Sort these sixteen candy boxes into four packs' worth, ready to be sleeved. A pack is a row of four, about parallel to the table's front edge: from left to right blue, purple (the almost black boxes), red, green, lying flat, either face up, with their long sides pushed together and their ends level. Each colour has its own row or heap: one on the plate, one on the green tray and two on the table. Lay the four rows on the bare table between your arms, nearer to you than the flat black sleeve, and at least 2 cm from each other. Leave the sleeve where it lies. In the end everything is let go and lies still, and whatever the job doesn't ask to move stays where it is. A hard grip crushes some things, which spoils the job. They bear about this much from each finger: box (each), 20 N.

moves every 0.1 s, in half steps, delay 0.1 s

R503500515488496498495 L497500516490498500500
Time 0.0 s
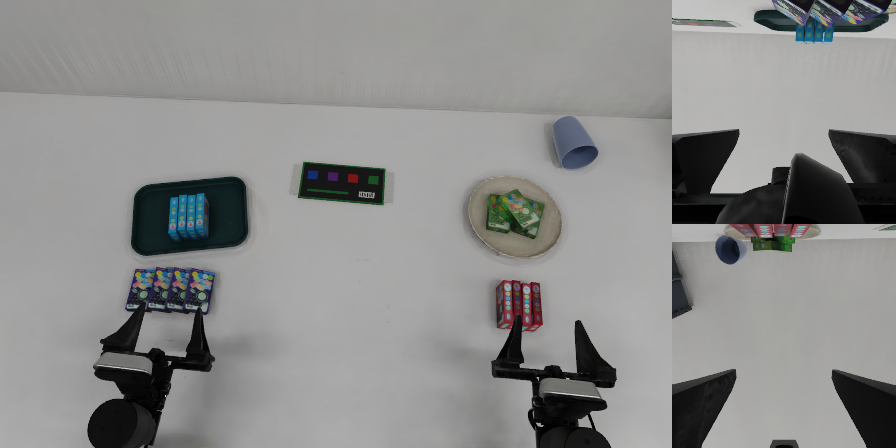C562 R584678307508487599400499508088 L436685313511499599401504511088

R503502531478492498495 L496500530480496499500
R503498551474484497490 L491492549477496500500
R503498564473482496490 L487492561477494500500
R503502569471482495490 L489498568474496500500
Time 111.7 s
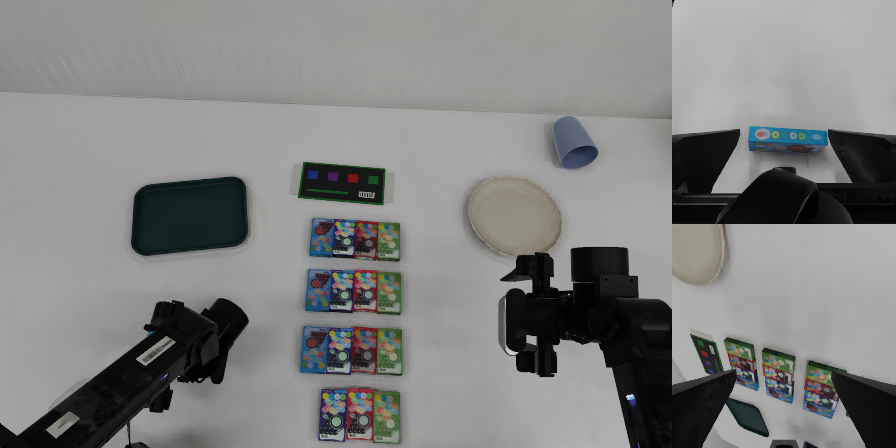C562 R567680310470588536496537407087 L418707300430569519512485598087

L503508515
L501518508496500499500
L501526506491500498500
L502534501484500500500
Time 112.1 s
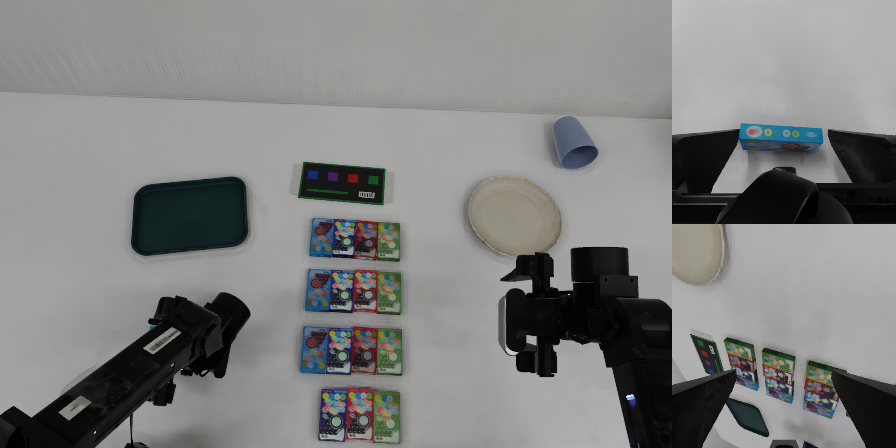C562 R567680310470588536496537407087 L418710302430569517511488599087

L503540500480500499500
L503532500483498499500
L503522500487498497500
L503510500494500498495
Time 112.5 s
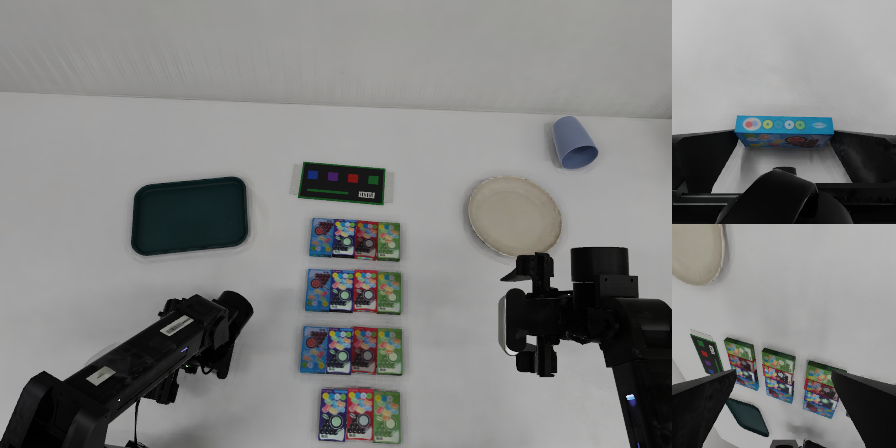C562 R567680310470588536496537407087 L418716301428569509511499599087

L504504501498500496495
L504504501500500497490
L504504501500498497490
L507498501500498497491
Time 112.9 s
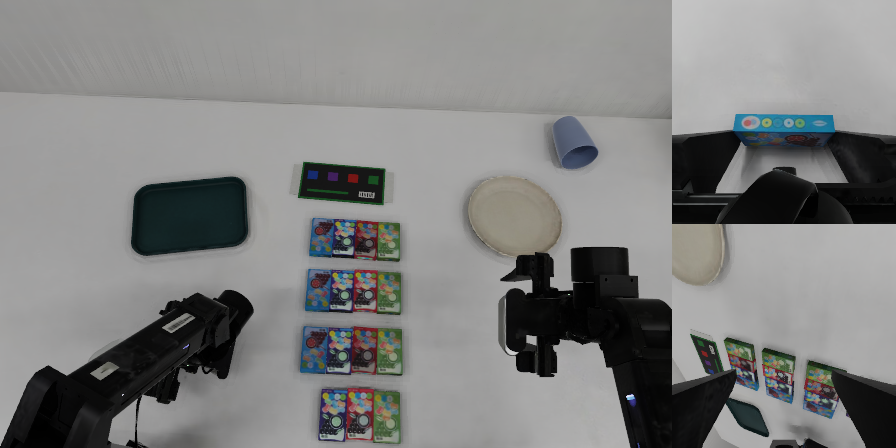C562 R567680310470588536496537407087 L418716301429569508512500599081

L510492500500500497495
L515480497498498486495
L522472492497498475495
L541474484496498466505
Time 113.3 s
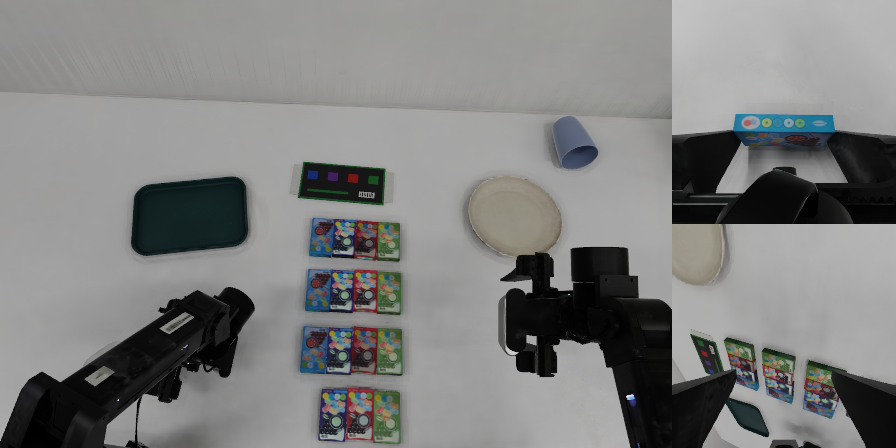C562 R567680310470588536496537407087 L421712301434575509511498599081

L557482474494498467500
L569488471493498461500
L571492470495496458500
L574494469497496456500
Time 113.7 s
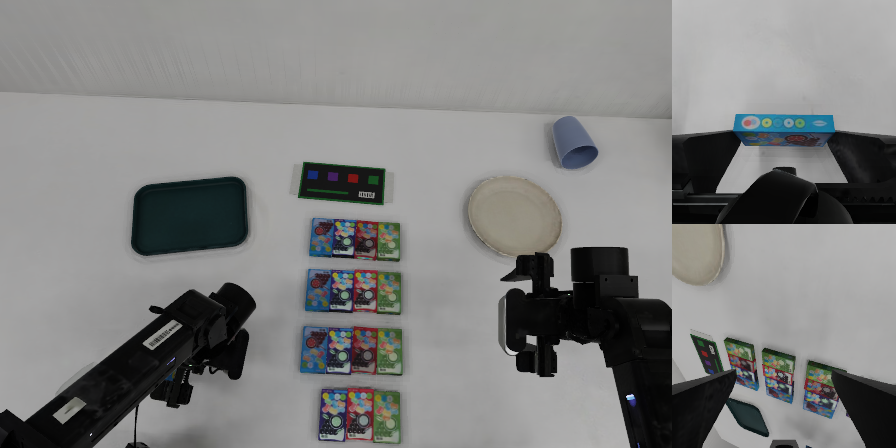C562 R567680310470588536496537407087 L432710297453588507511498599081

L575496471494496457500
L577498472495496455500
L578498473495496455500
L578498476498496455500
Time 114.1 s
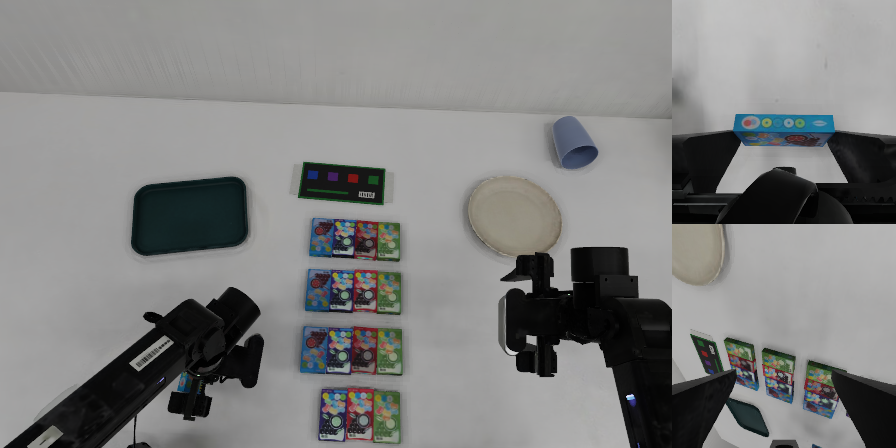C562 R567680310470588536496537407087 L445709291478597503510499600081

L580500477496496453500
L580502474496496453500
L583504474496496453500
L583502474496496453500
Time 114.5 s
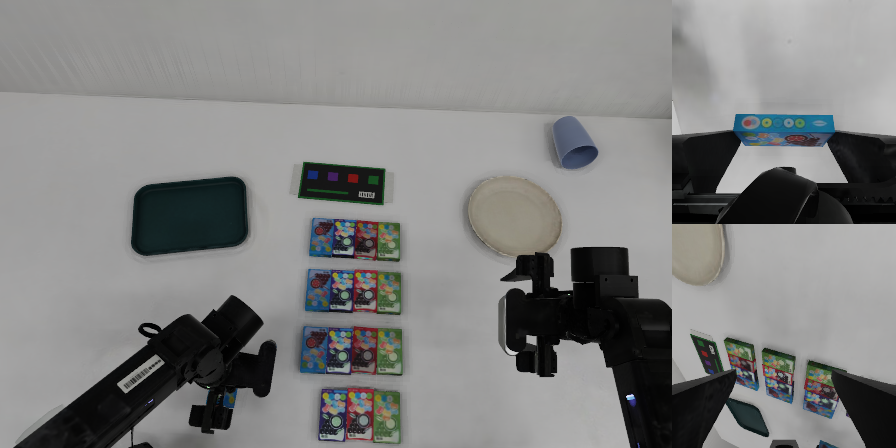C562 R567680310470588536496537407087 L458710286504600501508499600081

L583502477495496452500
L584502478496496451500
L580502480496496453500
L558498488498496468500
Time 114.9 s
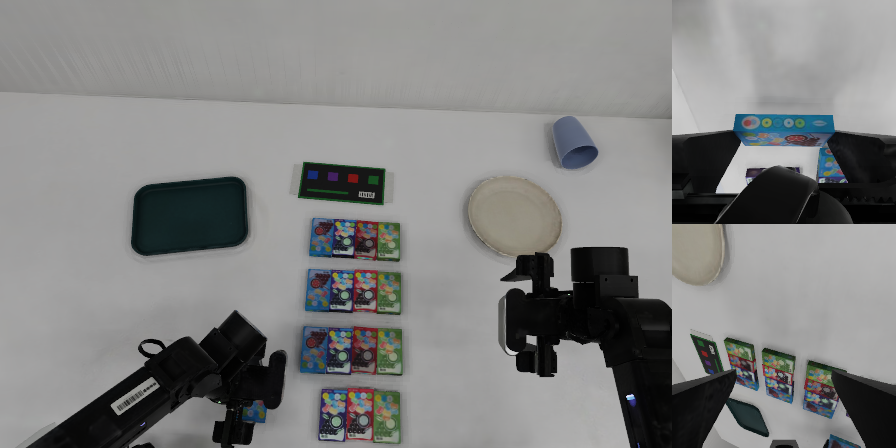C562 R567680310470588536496537407087 L472711281530595499507499600081

L550498492500496469500
L549498491499498466500
L549498491498498468500
L543494494498498468500
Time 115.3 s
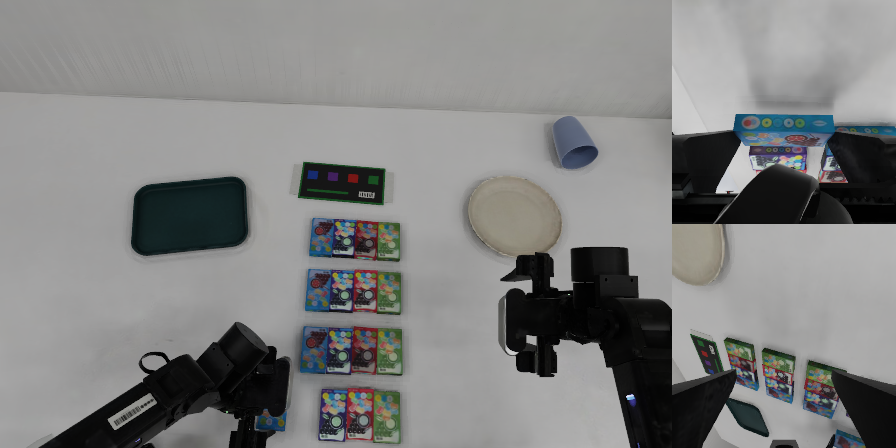C562 R567680310470588536496537407087 L478713279545589498505500600081

L537494496498498468500
L532494498498500470500
L530492498500500474500
L528492500501500473500
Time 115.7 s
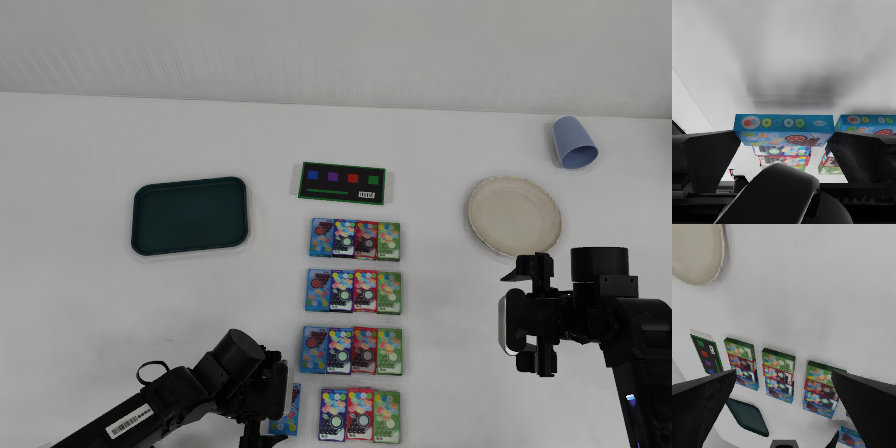C562 R567680310470588536496537407087 L483714277557582497504500600081

L527494499500498472500
L527494499498498470500
L523490500500500477500
L517486504501500486500
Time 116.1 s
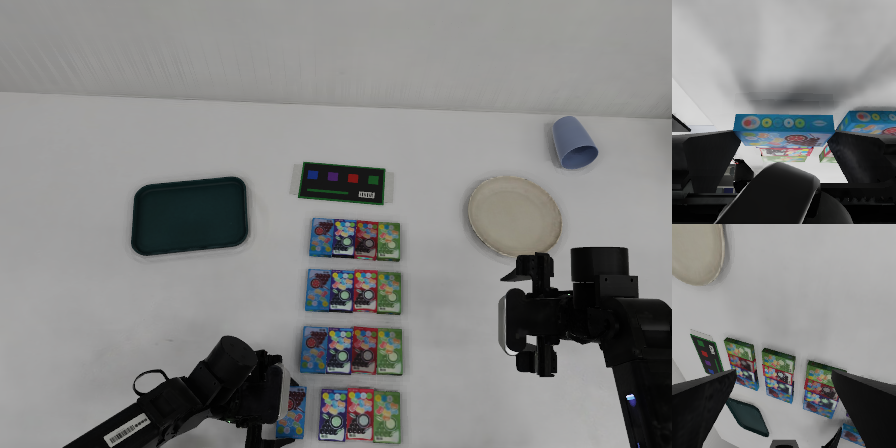C562 R567680310470588536496537407087 L485715276567574497503501600081

L512488504502500491500
L510490503501500493500
L509490502501502493500
L509490502501502493500
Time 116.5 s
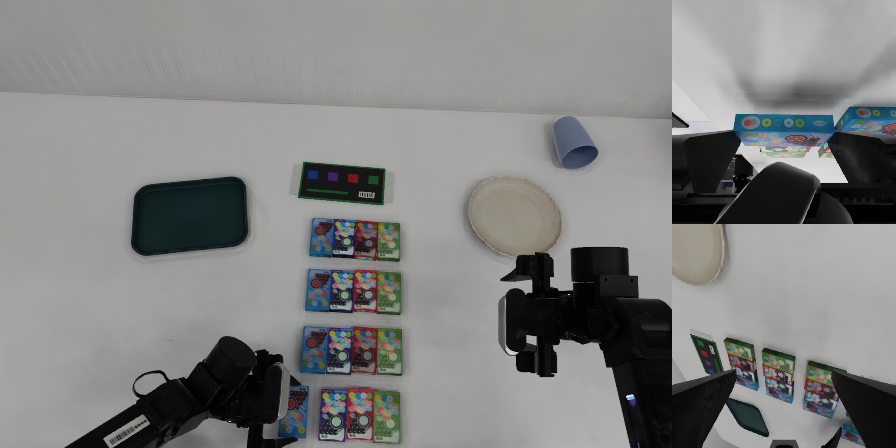C562 R567680310470588536496537407087 L486714276568573498503500600081

L506494502
L503496503
hold
hold
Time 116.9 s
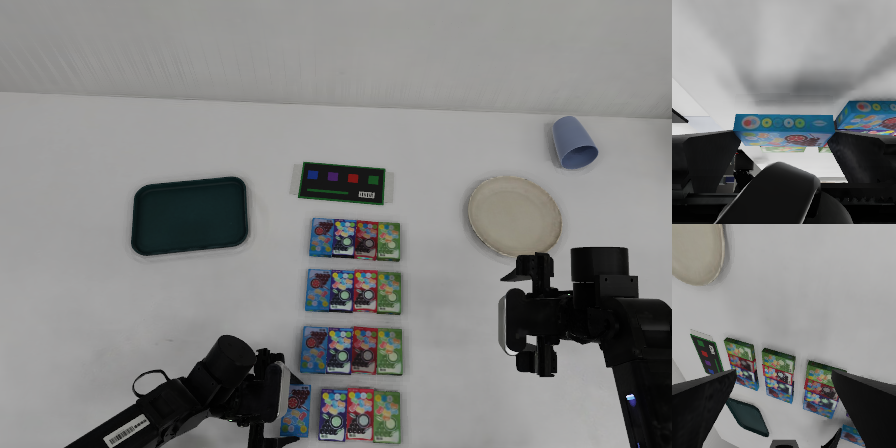C562 R567680310470588536496537407087 L487713277570571497503500600081

hold
L502510501
L503520500
L503526500
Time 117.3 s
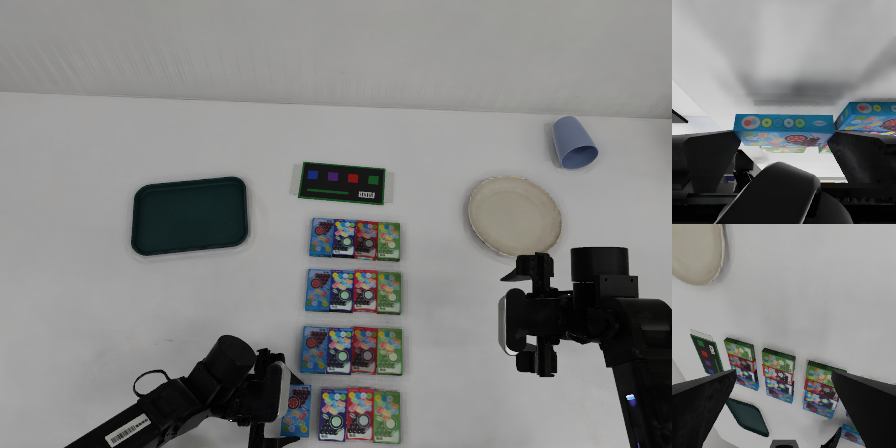C562 R567680310470588536496537407087 L487715277570571497503501600081

L506524499
L514518501
L520512501
L522506505
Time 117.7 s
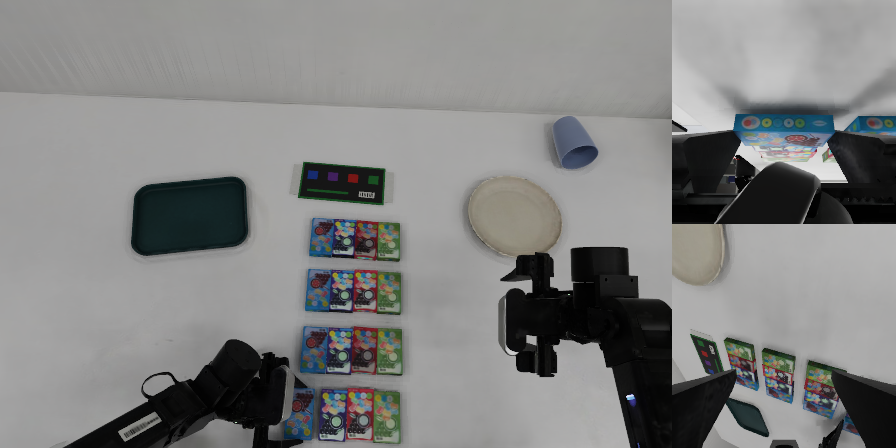C562 R567680310470588536496537407087 L489719276570571496505501600081

L522504505
L516502505
L514498508
L509496508502496501514
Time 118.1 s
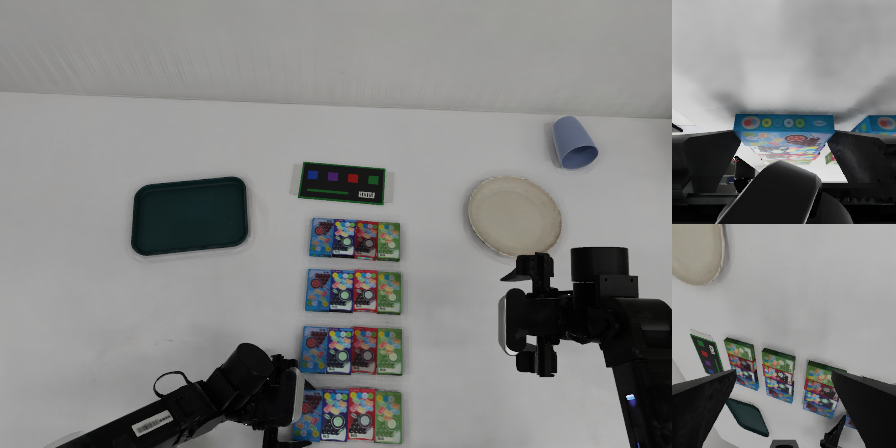C562 R567680310470588536496537407087 L492720276570571496505501600081

L505496507502496501507
L502498507502498501505
L501500506
L501494506
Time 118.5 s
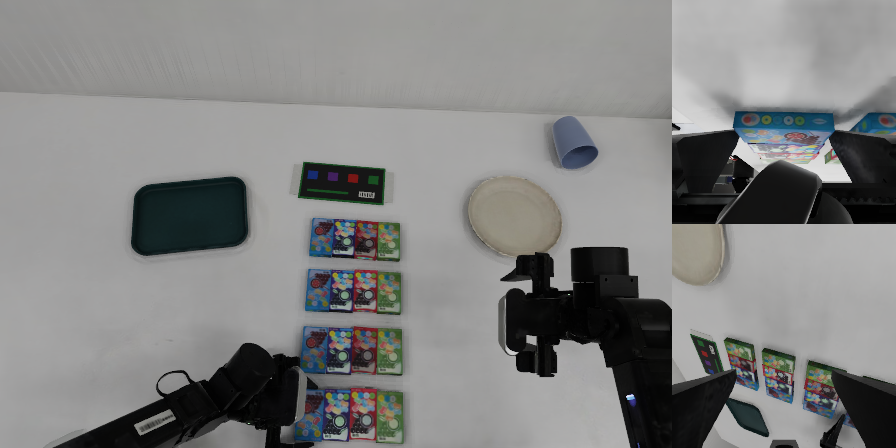C562 R567680310470588536496537407087 L493719276570571496504502600087

L501488506
L499474504
L497464503
L483454512503498505500
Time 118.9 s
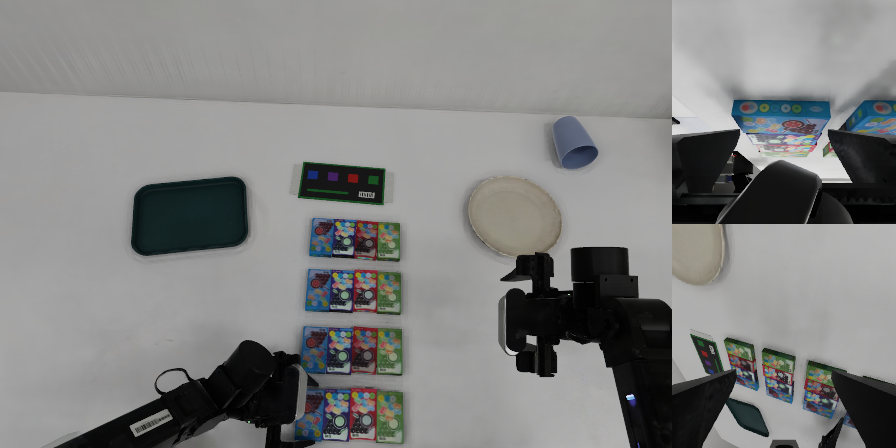C562 R567680310470588536496537407088 L493714277571571497504500600087

L467450522507498511500
L457450527509498515500
L452454528510498516500
L452456528510498516500
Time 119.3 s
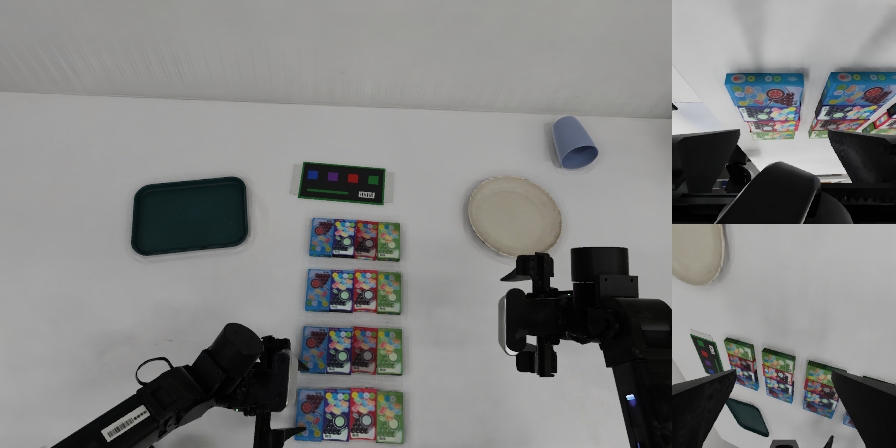C562 R567680310470588536496537407088 L487704282567574502501495600087

L452456528510500516500
L452456528509500518500
L452456528509500518500
L451456529507500516500
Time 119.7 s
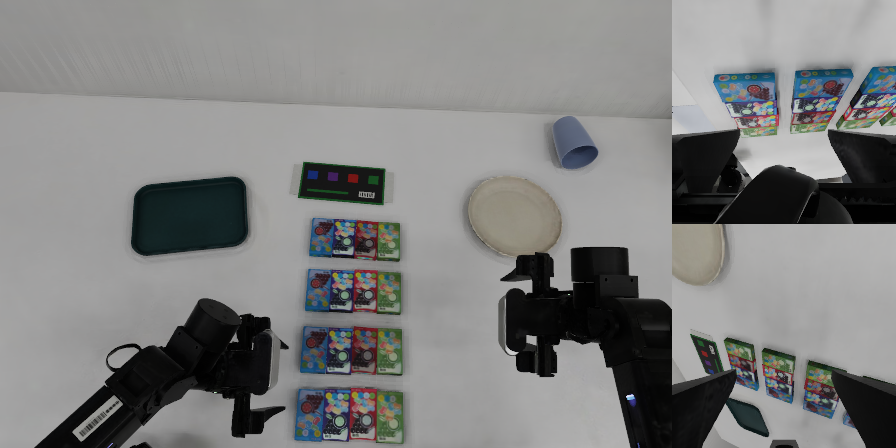C562 R567680310470588536496537407088 L479694289561579509500488599087

L449456528507500516500
L450458527510500516500
L450458527510500516500
L451458529507500516500
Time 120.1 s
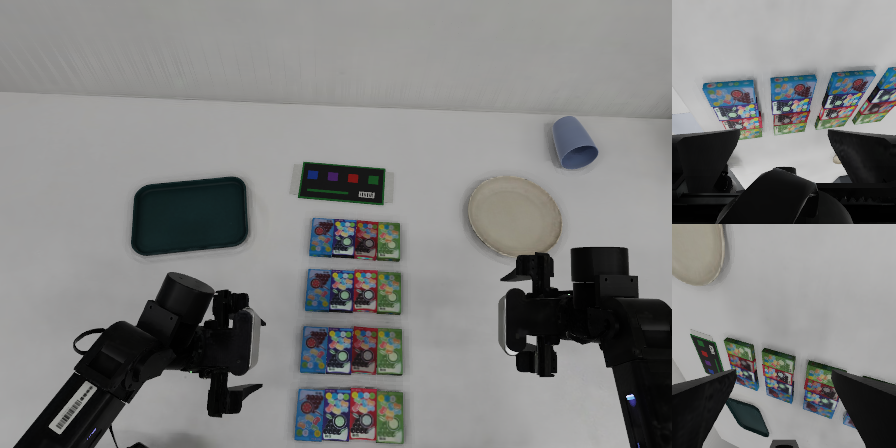C562 R567680310470588536496537407088 L471684296554583516500481598087

L452458528507500516500
L450458527507500516500
L450458527507500516500
L449460528506500515500
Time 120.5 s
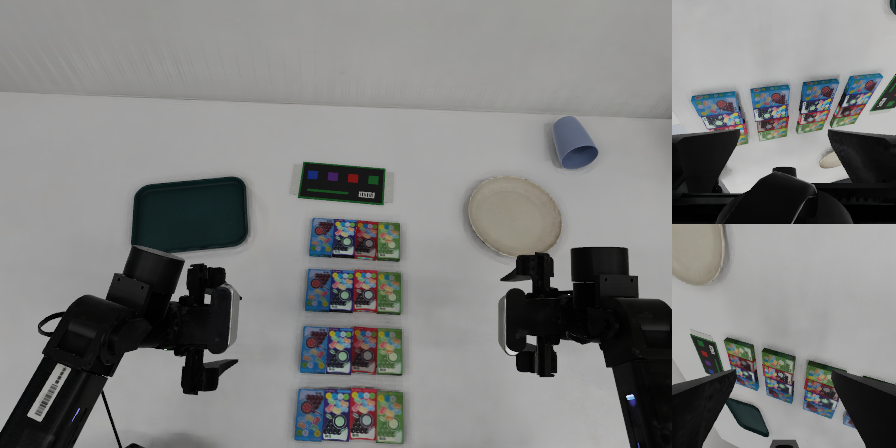C562 R567680310470588536496537407088 L462674303547585522500475597087

L449460528506500515500
L450462527506500515500
L450462527506500515500
L453468524506498515500
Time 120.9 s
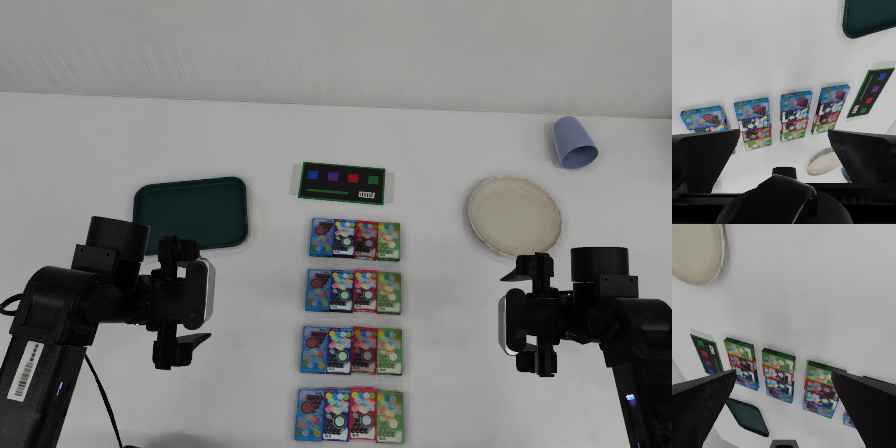C562 R567680310470588536496537407088 L453665310540587528501469595087

L457472522506498515500
L469484513504500511500
L479492506501500508500
L485496503499500507500
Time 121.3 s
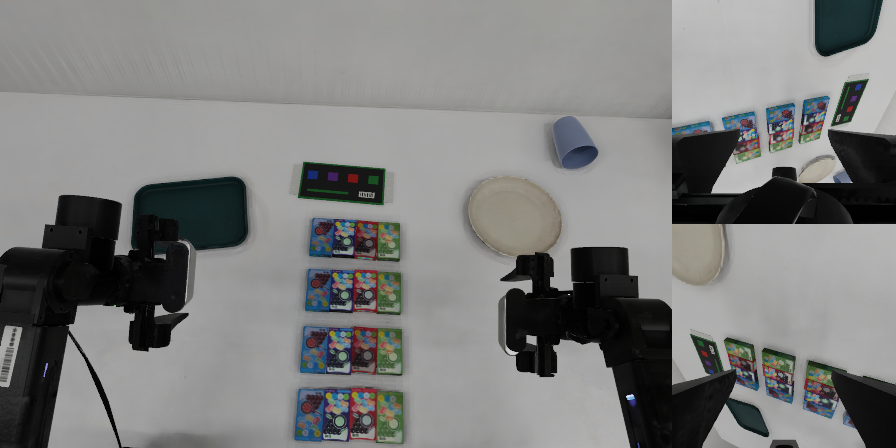C562 R567680310470588536496537407088 L447661314534588533502464593087

L486498504501500506500
L487498503501500506500
L492500501
L494502498
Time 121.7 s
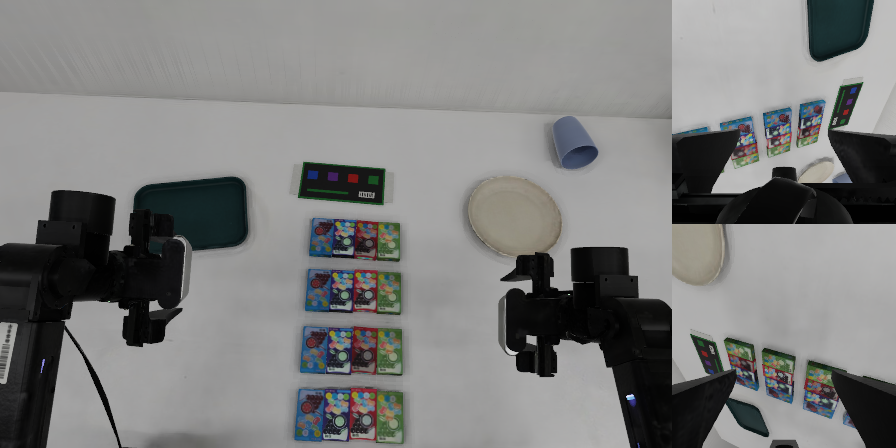C562 R567680310470588536496537407088 L446660315532588535503462592087

L495504496
L495504496
L497504497
L497502497
hold
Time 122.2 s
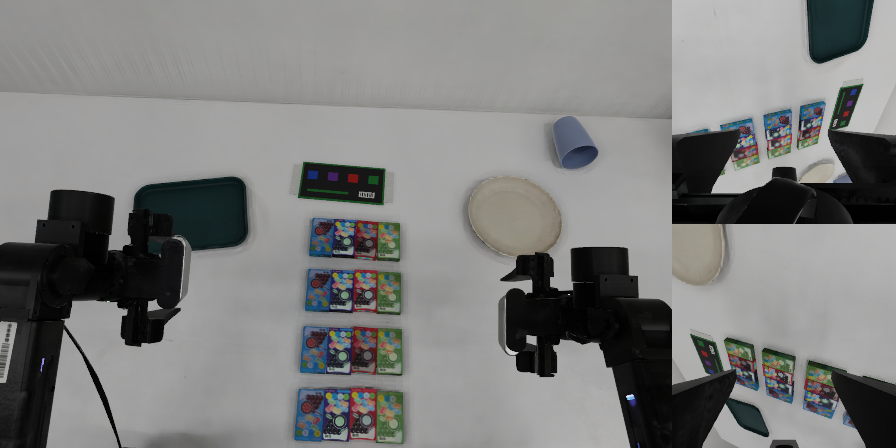C562 R567680310470588536496537407088 L445660315531589534504463593087

hold
hold
hold
hold
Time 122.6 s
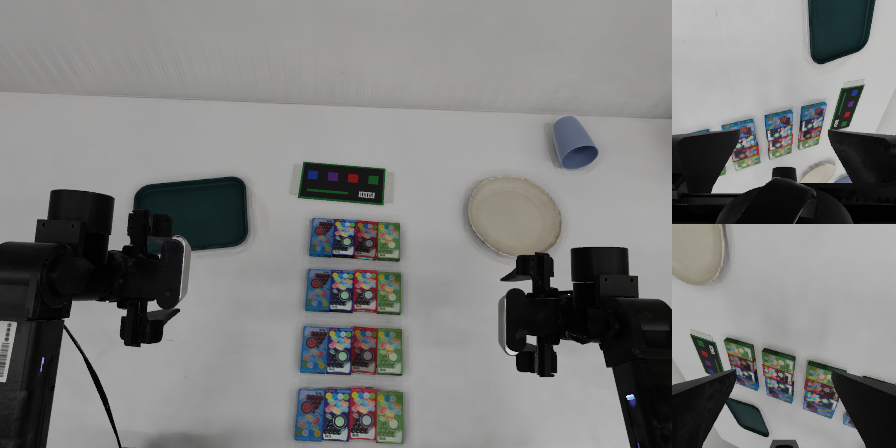C562 R567680310470588536496537407088 L445660315531589534504463593087

hold
hold
hold
hold
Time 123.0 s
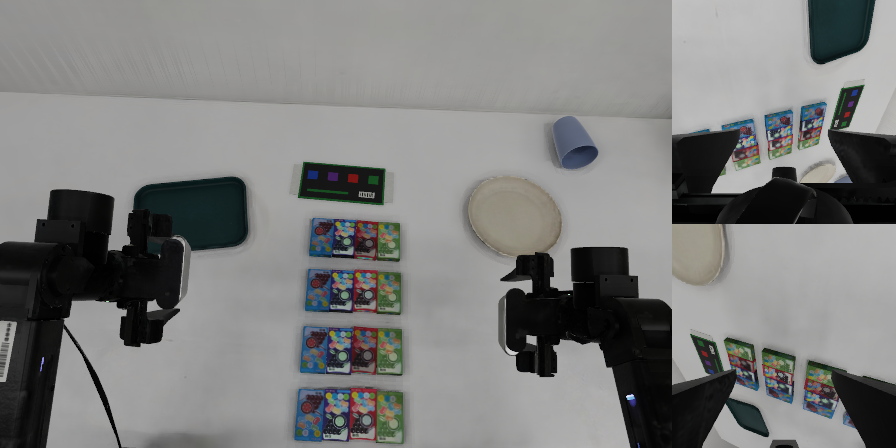C562 R567680310470588536496537407088 L445660315531589534504463593087

hold
hold
hold
hold
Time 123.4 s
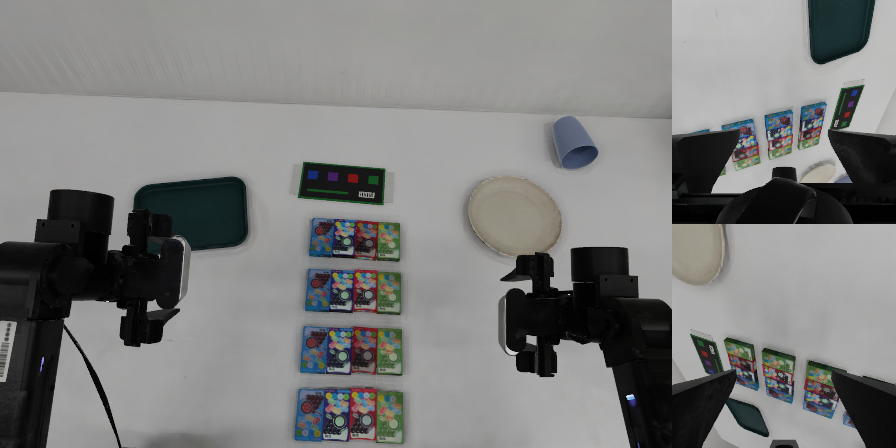C562 R567680310470588536496537407088 L445660315531589534504463593087

hold
hold
hold
hold
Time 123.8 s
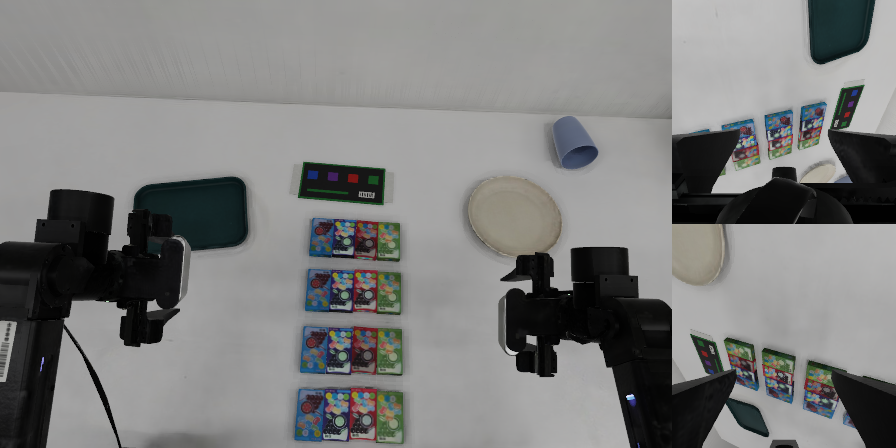C562 R567680310470588536496537407088 L445660315531589534504463593087

done
